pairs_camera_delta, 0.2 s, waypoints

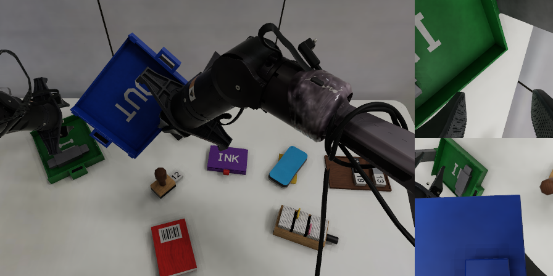R -65 -24 546, -50 22 84, 74 62 27, 3. L -333 -49 779, 9 -5 99, -18 -98 -4, 45. Camera 688, 0 -59 -80

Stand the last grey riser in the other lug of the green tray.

R: position x=+0 y=+0 z=+0 rotation rx=+0.1 ry=+0.0 rz=+0.1 grip=-3 | L: position x=+1 y=+9 z=-6 rotation rx=-5.5 ry=+5.3 rz=-9.4 grip=+1
